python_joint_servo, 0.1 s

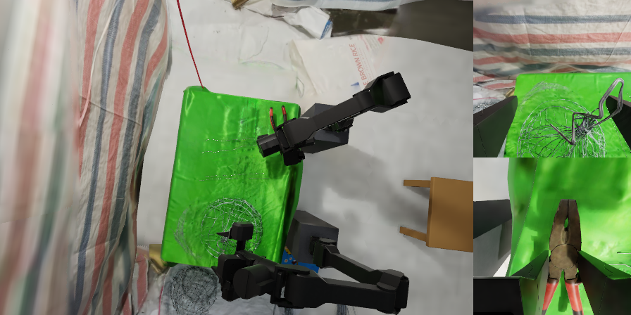R joints 30 81 45 -55 0 -77, 182 -126 41, -2 0 -100, 96 29 -2, 23. L joints -1 70 73 -43 1 -1, 355 219 279, 76 -3 -65, -3 -100 2, 86. Camera 331 11 1024, 1 -6 -100, -99 -13 0
right.servo_j([0.519, 1.416, 0.794, -0.964, -0.006, -1.350])
right.gripper.move(0.023)
left.servo_j([-0.018, 1.225, 1.276, -0.755, 0.012, -0.013])
left.gripper.move(0.086)

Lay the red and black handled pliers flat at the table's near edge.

right.servo_j([0.547, 1.386, 0.752, -0.956, -0.004, -1.411])
right.gripper.move(0.000)
